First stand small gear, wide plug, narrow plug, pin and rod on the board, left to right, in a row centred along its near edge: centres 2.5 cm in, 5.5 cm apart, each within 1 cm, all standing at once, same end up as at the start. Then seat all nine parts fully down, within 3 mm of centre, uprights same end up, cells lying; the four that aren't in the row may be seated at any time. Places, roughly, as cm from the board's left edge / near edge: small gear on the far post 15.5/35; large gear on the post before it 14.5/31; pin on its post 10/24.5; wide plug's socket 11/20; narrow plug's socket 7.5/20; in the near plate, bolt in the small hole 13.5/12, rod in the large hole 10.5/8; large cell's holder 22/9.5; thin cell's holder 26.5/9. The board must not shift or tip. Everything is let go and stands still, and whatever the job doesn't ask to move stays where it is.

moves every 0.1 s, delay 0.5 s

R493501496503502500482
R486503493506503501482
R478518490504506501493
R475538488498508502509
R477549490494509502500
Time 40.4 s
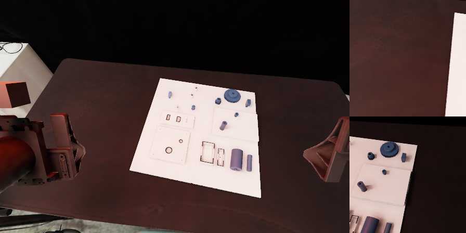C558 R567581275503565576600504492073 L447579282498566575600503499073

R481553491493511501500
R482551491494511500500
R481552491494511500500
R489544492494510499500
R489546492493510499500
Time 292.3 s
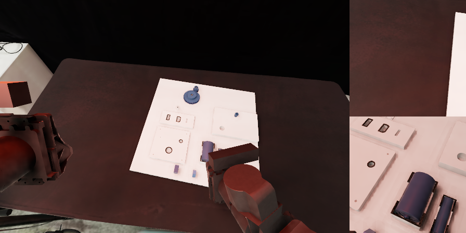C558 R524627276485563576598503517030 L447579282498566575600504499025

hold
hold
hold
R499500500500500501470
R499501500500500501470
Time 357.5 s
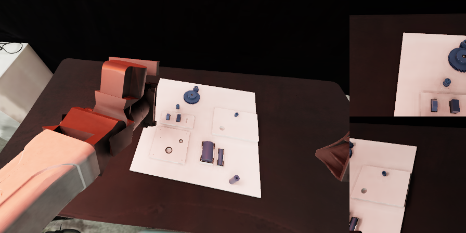C558 R567581277503563578600505492026 L480598315509563577599503485023

R492527515498496498500 L480464478506497498500
R491527515498495498500 L481463477507497498500
R489525521500494498500 L480465473506498499500
R485529527501493498500 L474465467505497499500
R488528516498494498500 L481466477506498499500
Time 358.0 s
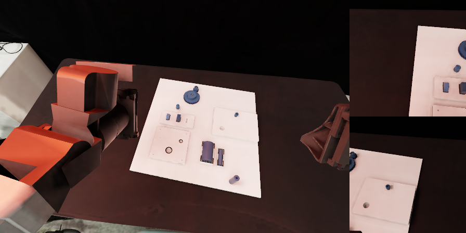C558 R564586287500560580600505496026 L471591305505564577599503490023

R489522517499495499500 L483465476507498498500
R488513525503495499500 L482467472506499499500
R485511533505494499500 L477464467506498499500
R487510526503494499500 L483464474508499499500
R487509527503494499500 L484461477509499499500
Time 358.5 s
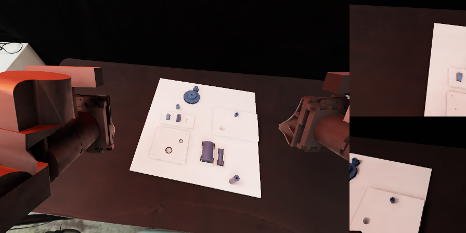C558 R560594297498558582600504500026 L461583296501562578600504496023

R486507533505494499500 L483461477508499499500
R483510537506493499500 L480456475508498499500
R486523523501495499500 L485467482507499499500
R491530510497497499500 L492477489506501499500
R494529504496498499500 L496489492503502500500
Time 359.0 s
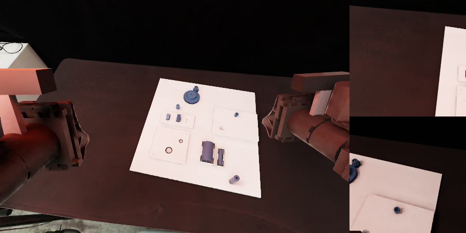C558 R557602306495555583600504503026 L454575287498561580600503500023

R495527501496499500500 L497495492501502500500
R496526498496499500500 L499499496500502500500
R496523495496500500500 L500503499
R497521494496500500500 L501506501499502500500
R497518495496500500500 L501505501
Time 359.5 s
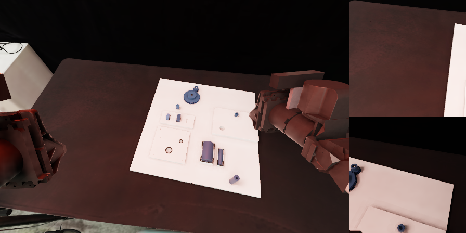C558 R554610315493553584600503506026 L447573281496563578600503503023

R497517495496500500500 L501500502
R497517495496500500500 L501498502502501500500
R497517495496500500500 L501498502
R497518495497500500500 L501498503502501500500
R497517495497500500500 L501496502
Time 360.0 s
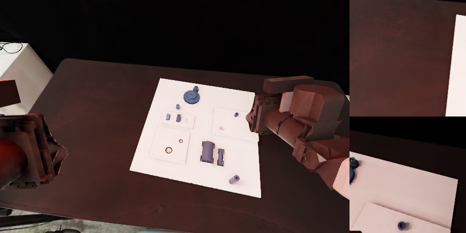C558 R554614315493555583600503506026 L447577281497566575600504501023

R497516495496500500500 L501493500503501499500
R498514496497501500500 L501492499503501499500
R498512496 L501491499504501499500
R498512496 L501490499504501500500
R498511496497500500500 L501490499504500500500
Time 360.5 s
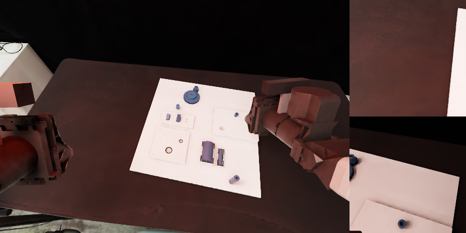C558 R554616315493555583600503507026 L447581283497568573600504500023

R498512496497500500500 L501490499504500500500
R498512496 L501490499504500500500
R498511496 L501490499504500500500
R498511496 L501490499504500500500
R498511496 L501490499504500500500
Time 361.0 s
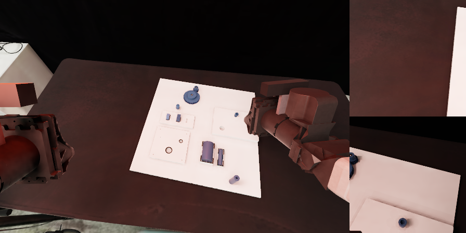C558 R554616315493555583600504506026 L447581283498568573600504500023

R498511496 L501491498503500500500
R498511496 L500492498
R498511496 L500495499
R499508497 L500497499
R500504498 L500496499
L501496499
L501496499
L500496499
L500496499
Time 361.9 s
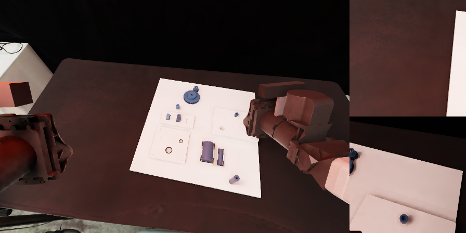C558 R553619314492557582600504507026 L447579283498567574600504500023

L500496499
L501497499
L501496499
L500496499
L500496499
L500496499
R497492514502500499500 L501496499
R494486527504499499500 L501496499
R493481533505498499500 L500497499
R490481540506497499500 L500496499
R489484542505497499500 L500496499
R490490534504497499500 L500496499
R494502518501499499500 L501496499
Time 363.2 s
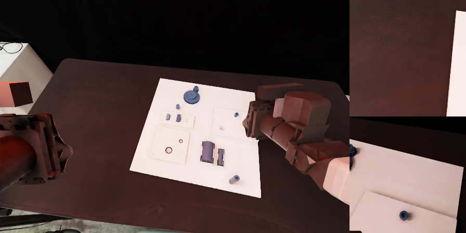C558 R553620316493558581600503506026 L447579283498567574600504500023

R497507508500500499500 L501496499
R498509506500500500500 L500496499
R498509505500500500500 L500496499
R498508503 L500496499
R498510501499501500500 L501496499
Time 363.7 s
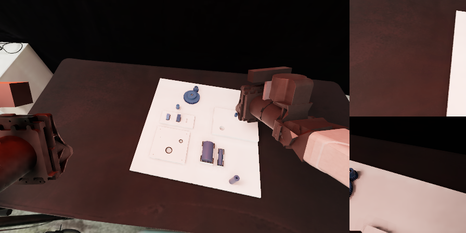C558 R549619327492556583600503508026 L447579283498567574600504500023

R498511500 L501496499
R499513499 L500496499
R500515498497501500500 L500496499
R500515497497501500500 L500496499
R500512498 L501496499
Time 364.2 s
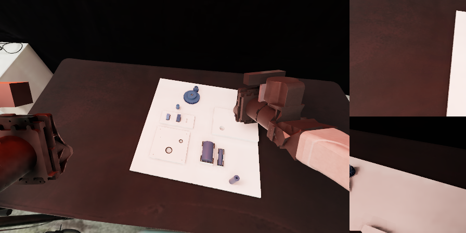C558 R549622328492556583600503507026 L447579283498567574600504500023

R499509499 L501496499
R499506500 L500496499
R499505500 L500496499
R499505500 L500496499
R499504500 L501496499
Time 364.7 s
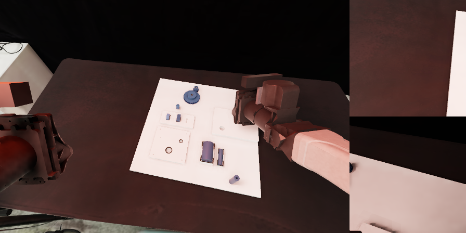C558 R549626327493557582600503506026 L447579283498567574600504500023

R499505500 L501496499
R499505500 L500496499
R499505500 L500496499
R499505500 L500496499
R499505500 L500496499
R499504500 L501496499
L501496499
L500496499
L500497499
L500496499
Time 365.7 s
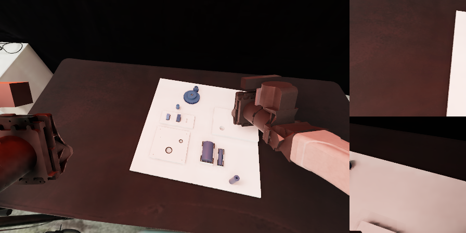C558 R549627327493557582600503506026 L447579283498567574600504500023

L501496499
L501496499
L500496499
L500496499
L500496499
L501496499
L501496499
L500497499
L500496499
L500496499
R500499500500500500474 L501497499
R500499500500500500474 L501496499
R500499500500500500488 L500497499
R499499500500499501491 L500497499
R499499500500499501491 L500496499
R499499500500499501491 L501497499
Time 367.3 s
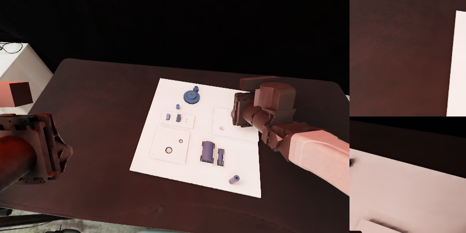C558 R549628327494558581600503506012 L447579283498567574600504500023

L501497499
L500497499
L500496499
L500496499
L500496499
L500497499
L501496499
L501496499
L500497499
L500496499
L500496499
L501497499
L501496499
L500496499
L500496499
L500496499
L501496499
L501496499
L500497499
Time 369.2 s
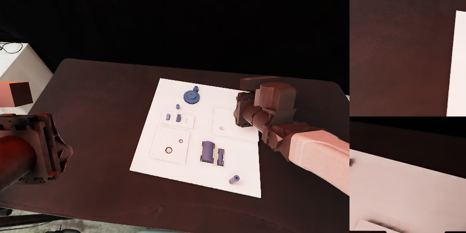C558 R549628327494558581600503506009 L447579283498567574600504500023

L500496499
L500497499
L501496499
L501496499
L500496499
L500496499
R500489501502500500491 L500496499
R500479502504500501491 L500496499
R500472502506500501491 L500496499
R500464503508500501491 L501496499
R497444506509499501491 L501496499
R494428508510498501491 L500497499
R483438500508495500491 L500497499
R474455491506493499491 L500497499
R472475484502492498491 L500497499
R467487481500491497491 L501497500
R467490480500491497491 L501497500
R465489478501490496491 L500497500
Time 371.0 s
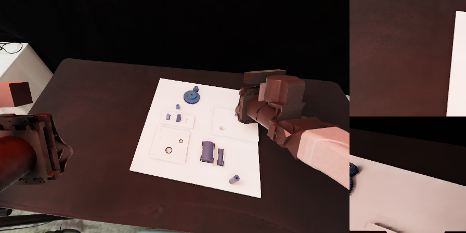C558 R548617327490555583600505508009 L447579283498567574600504500023

R463487477501490496491 L500497500
R463486478502490496491 L500497500
R464485479502490496491 L500497500
R465483481503490496491 L500497500
R465480483503490497491 L500497500
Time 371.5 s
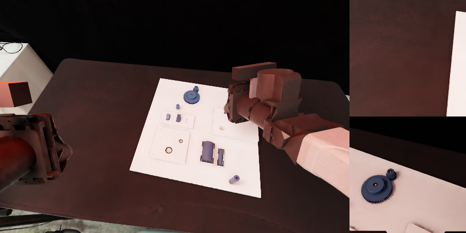C558 R533612321479557580598507521009 L447579283498567575600504500023

R463475486505490497491 L500497500
R474472493506493498491 L500497500
R474477496506494498491 L500498500
R474487494504493497491 L501498500
R473495492502493496491
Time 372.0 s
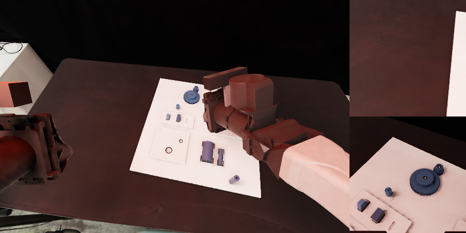C558 R517612312468560574593507535009 L447579283498567575600504500023

R481505492500496495491
R491513495500499495491
R500520498499502494491
R504523498498503494491
R505524497498503494491
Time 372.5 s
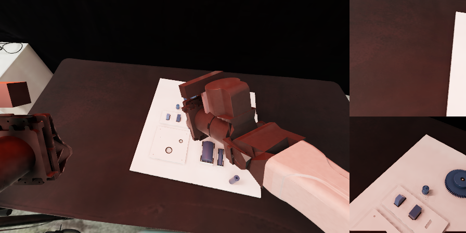C558 R505610305461561569589507545009 L447579282498566575600504500023

R506521497499503495491
R506521497499504495491
R507521498499504495491
R506522498498504494491
R507523498498504494491
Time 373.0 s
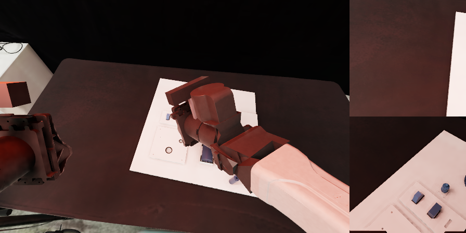C558 R502613303459563566588507548009 L447579282498566575600504500023

R507522498498504494491
R507520497499504495491
R506516498499504495491
R506514498499503495491
R506513499500503495491
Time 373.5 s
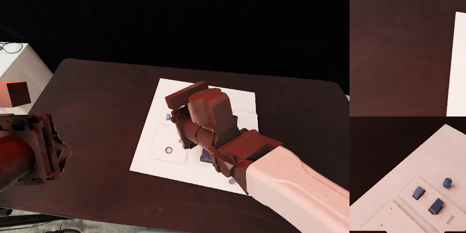C558 R502617303460564566588506547009 L447579282498566575600504500023

R506512499500503495491
R506512499500503495491
R506512499500503495491
R506512499500503495491
R506512499500503495491
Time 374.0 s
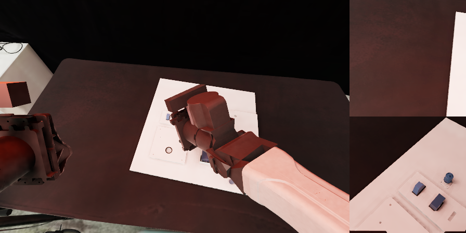C558 R502618302461564565588506547009 L447579282498566575600504500023

R506512499500503495491
R506511499499503496491
R505508499499502497491
R503503500
R502501500
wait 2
R501503500
R500506501
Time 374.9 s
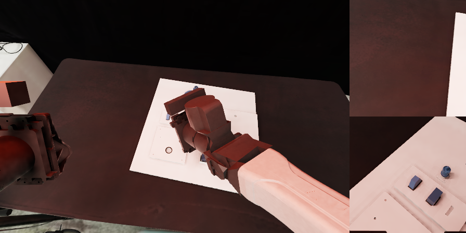C558 R503621302465566566589504545009 L447579282498566575600504500023

R499508501
R499509502
R499508501
R500508500499500499491
R500506499
R500506499
R500500500
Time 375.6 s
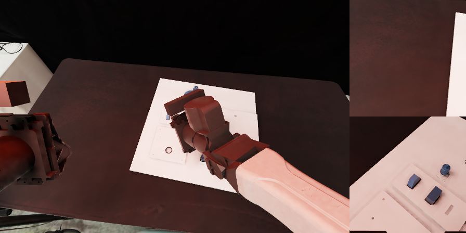C558 R503623302465567566590503544009 L447579282498566575600504500023

hold
hold
hold
R499502499
R499505498499500499491
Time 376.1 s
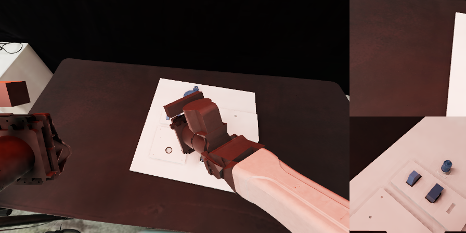C558 R503625303466567566590503544009 L447579282498566575600504500023

R497505498
R496505499500499500491
R495505500
R495505501
R496505501500499501491
R496505502
R497509501
R498510500498499500491
R498507499
R499508499
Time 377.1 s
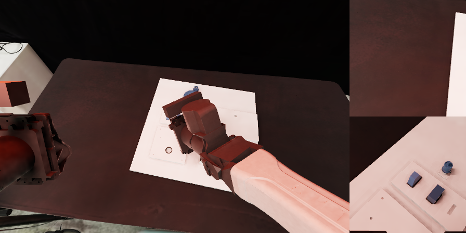C558 R502625303466567566590502544009 L447579282498566575600504500023

R499511498498499499491
R500514497497499499491
R500513497497499499491
R500513497497499499491
R500513497497499499491
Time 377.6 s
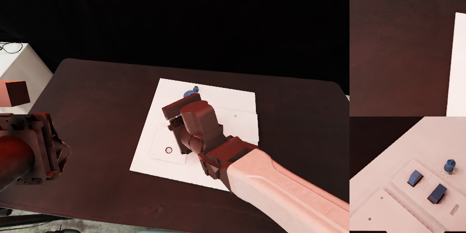C558 R502627303466567566590502544009 L447579282498566575600504500023

R500513497497499499491
R500513497497499499491
R500513497497499499491
R500512497497499499491
R500513497497499499492
R499502499499500500492
R499492501502500501492
R499492501501500501517
R499492500501500501517
R497484503504499503516
R495475506506499504500
R495466506508499505500
R496458506509500506500
R499440506510501506500
R503423505510501506500
R502428506510501506500
R508433502512503507500
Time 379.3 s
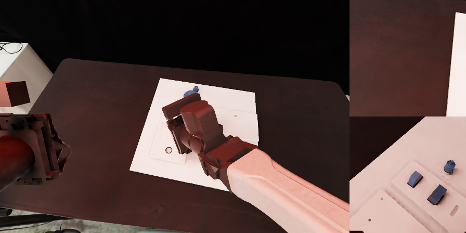C558 R502627303466567566590502544025 L447579282498566575600504500023

R518445491511504507500
R529455478509506506500
R524466483507505505500
R526472483507506504515
R530475481508507505515
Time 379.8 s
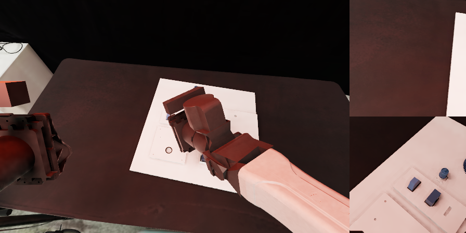C558 R503616302465564568590502544025 L447579282498566575600504500023

R537476474507508505506
R530473483508508505500
R529474484508508505500
R530478480508508505500
R536483474507509504500
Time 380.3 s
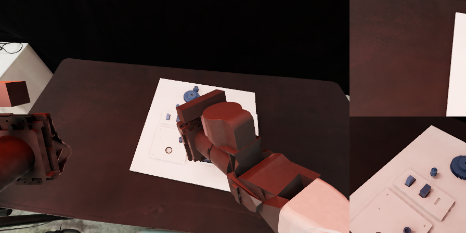C558 R510611292465560572591503541043 L447579282498566575600504500023

R528481483507507504500
R528481483507507504500
R530483479507508504500
R535485473507509504500
R528484481506507504500
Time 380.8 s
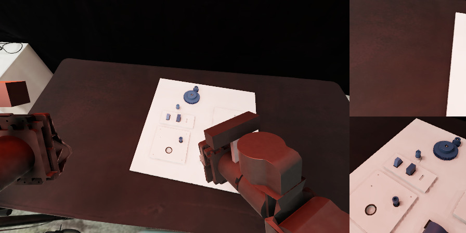C558 R521609281469557576594504535039 L447579282498566575600504500023

R529486480506507503500
R531489476506508503500
R535490470506508503500
R526488481506507503500
R522496485504507502500
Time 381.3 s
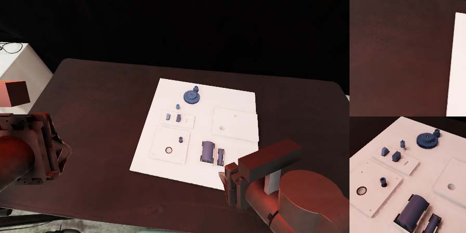C558 R530607271473552581596504529039 L447579282498566575600504500023

R520506485501506501500
R520510485499506500500
R513510492499505500500
R506508498499503501500
R504509499499503500500
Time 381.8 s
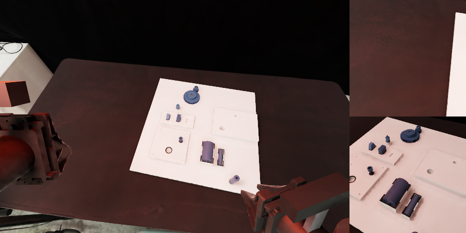C558 R539607262477549584597505523039 L447579282498566575600504500023

R502508501499502501500
R502505501500502501500
R502503501500502501500
R501503501
R501503502501502501500
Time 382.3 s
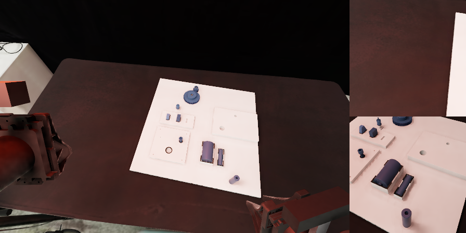C558 R543614257481555581598504520039 L447579282498566575600504500023

R501503501500502501500
hold
R501496502
R501494502503501501500
R501494502503501501500
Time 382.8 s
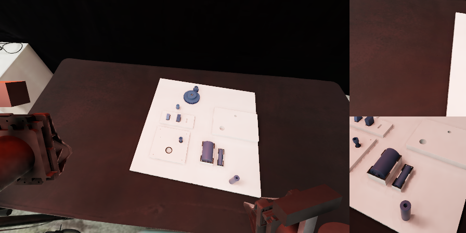C558 R543618257483558580598503519039 L447579282498566575600504500023

R500494502503501501500
R500494502503501501500
R500494502503501502500
R500493502504501502500
R500493502504501502500
R500493501503501502500
R500493501503501502500
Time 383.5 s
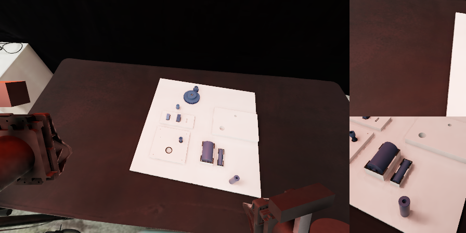C558 R543620257484560578598503518039 L447579282498566575600504500023

R500492502503501502500
R500492502503501502500
R500492502503501502500
R500492502503501502500
R500492502503501502500
R500492502503501501500
R500493502503500501500
R500495501
R500496501
R500497501
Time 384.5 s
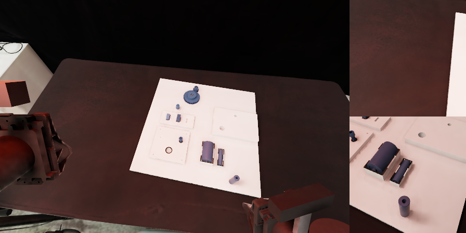C558 R543620257484560579598503518039 L447579282498566575600504500023

R500498501
R500498501
R500498501
R500497501
R500498501
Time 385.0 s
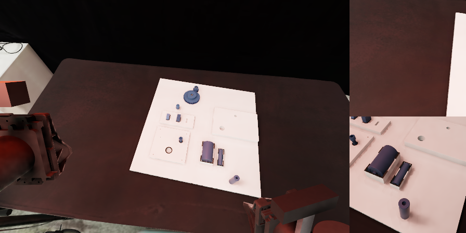C558 R543619257483558580598504518039 L447579282498566575600504500023

R496487516503499501500
R491475532506498501500
R487474543505498501500
R485472550505498501500
R489479539504498500500
R492498522501498499500
R495510511500499499500
R496516507498499499500
R498514503
R499516499
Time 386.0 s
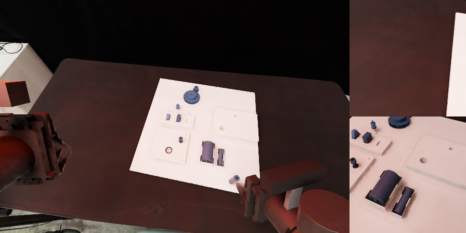C558 R539614270483556581598504518039 L447579282498566575600504500023

R499517498
R499519497
R500517497
R499514497
R498513498
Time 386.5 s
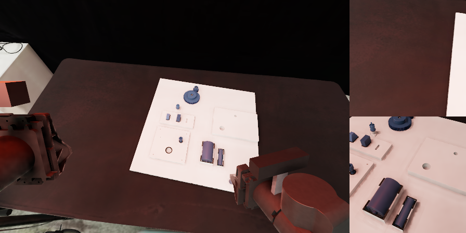C558 R537618274483556581598504518039 L447579282498566575600504500023

R498514498
R498515497
R499514496498500499500
R499510497
R499507498
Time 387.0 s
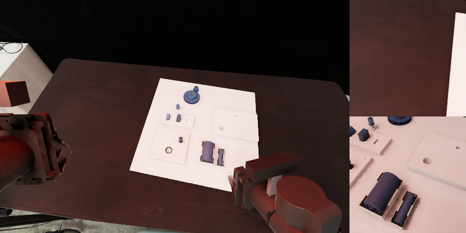C558 R537622274483556581598504518039 L447579282498566575600504500023

R499505498
R499504498
R499504499
R500504499
R500504498
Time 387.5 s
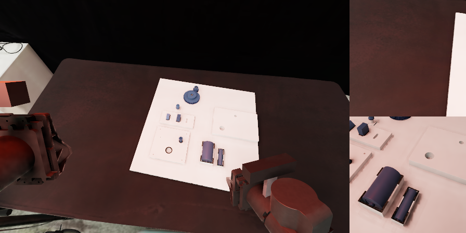C558 R537625273483557581598504518039 L447579282498566575600504500023

R500504499
R500504499
R500504499
R499504498
R500504499
R500504499
R500504499
R500504499
R500503499
R500504499
R500503499
R500503498
R500503498
R500504498
R500503499
R500503499
R500503499
R500503499
R500503499499500500462
R499503499499500500462
R500503499499500500476
R500503499499500500488
R499503499499500500488
R500503499499500500488
R500503499
R500503499
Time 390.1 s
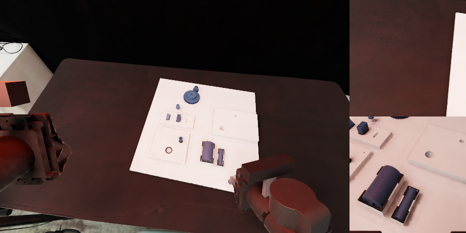C558 R537625273483557581598504518013 L447579282498566575600504500023

R500503499
R500503499
R500503499
R500502499
R500502499
R500502499
R500502499
R500502499
R500502499
R500502499
R500502499
R500502499
R500502499
R500502499
R500502499
R500502499
R500502499
R500502499
hold
R499494501502500501490
R499486502505500502490
R499479503507500503490
R499473504509500504490
R495451509510500504490
R493433513511499505490
R478434522508495503490
R464437531507491503490
R456454531505489501490
R455472527503488501490
R456478525503488500490
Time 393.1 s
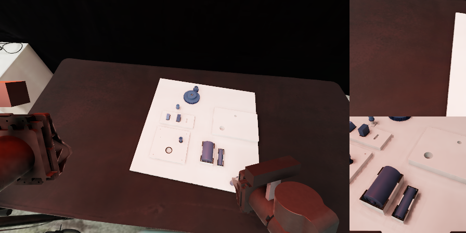C558 R538622271483558580598504518013 L447579282498566575600504500023

R456477526503488501490
R455474528505488501490
R454473528505488501490
R454474527505488501490
R453475527504487501490
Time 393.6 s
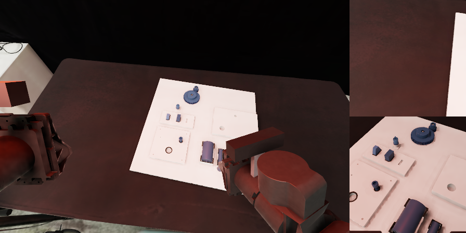C558 R524613280475559577596505528013 L447579282498566575600504500023

R454475527504487501490
R454476527505487501490
R454477526505487501490
R463477521505489501490
R473485517504494502490
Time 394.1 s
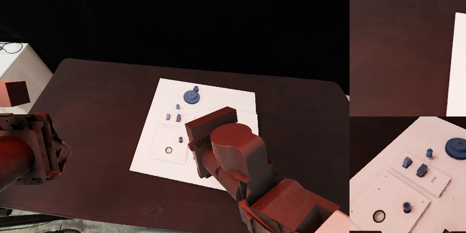C558 R508613288466562571592504540013 L447579282498566575600504500023

R482492514504498502490
R487491512504499502490
R491492508504500502490
R493489507504500502490
R495490506504500502490
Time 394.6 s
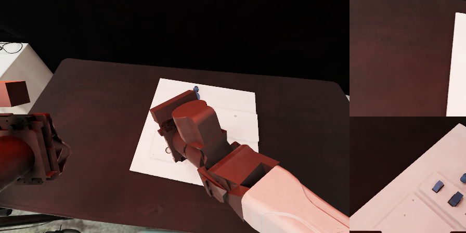C558 R495613295460564566587504550013 L447579282498566575600504500023

R496494504
R497497503502500501490
R499500500
R500503499500501500490
R500503499
